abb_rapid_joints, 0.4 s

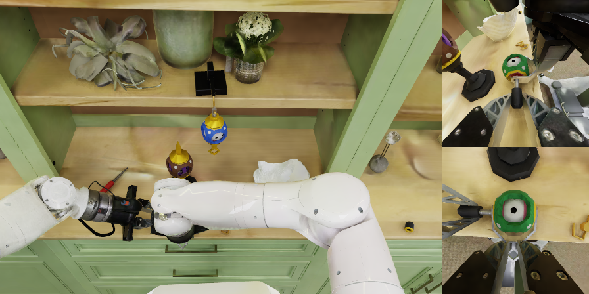R joints -6 -83 -16 -85 158 8 -69, 429 76 17, 26 0 -97, 4 -100 1, 14. L joints 14 -35 19 -70 -44 -22 -46, 482 148 29, 16 -76 -63, -97 1 -25, 17. Camera 2 2 909, 65 -4 -76, -3 -100 2
T_ROB_R: MoveAbsJ [-5.8,-82.9,-16.3,-84.6,157.5,8.2,-68.7], vmax, fine, tool0;
T_ROB_R: g_MoveTo 13.7;
T_ROB_L: MoveAbsJ [14.1,-35.5,18.6,-70.2,-43.9,-22.5,-46.3], vmax, fine, tool0;
T_ROB_L: g_MoveTo 17.5;

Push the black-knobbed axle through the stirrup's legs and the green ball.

T_ROB_R: g_MoveTo 0.4;
T_ROB_L: MoveAbsJ [13.9,-35.9,18.6,-71.7,-43.5,-21.0,-45.1], vmax, fine, tool0;
T_ROB_L: g_MoveTo 3.2;
